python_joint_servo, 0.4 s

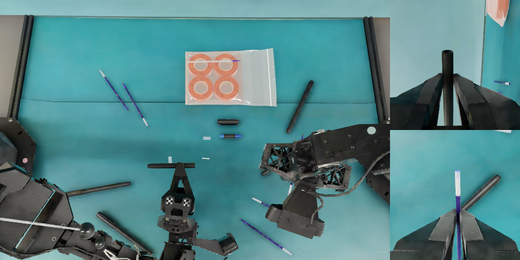R joints 8 -6 36 1 63 -67, -36 -189 93, 1 -5 -100, 29 96 -5, 0. L joints -29 47 -3 73 107 -44, -31 33 103, 99 -10 1, 1 3 -100, 9. Camera -167 7 801, 30 0 -95, 1 -100 0
right.servo_j([0.141, -0.106, 0.627, 0.011, 1.098, -1.164])
right.gripper.move(0.000)
left.servo_j([-0.514, 0.814, -0.047, 1.281, 1.865, -0.775])
left.gripper.move(0.009)

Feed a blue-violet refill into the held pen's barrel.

right.servo_j([0.107, -0.091, 0.516, 0.010, 1.161, -0.464])
left.gripper.move(0.000)
